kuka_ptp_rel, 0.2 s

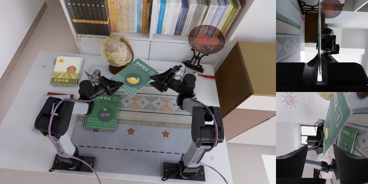R joints 3 105 53 49 -56 81, 415 -92 215, 50 87 -3, 8 -8 -99, 61. L joints -9 104 39 64 40 -91, 396 77 186, 66 -76 -1, 3 1 100, 4. Camera -100 -35 966, 50 2 -87, 7 -100 2

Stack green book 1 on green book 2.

R: PTP_REL {A1 2.59, A2 4.68, A3 1.65, A4 7.00, A5 2.46, A6 4.00}
R: GRIP(48.4)
L: PTP_REL {A1 0.01, A2 0.02, A3 -0.03, A4 0.05, A5 -0.16, A6 0.04}
L: GRIP(0.0)
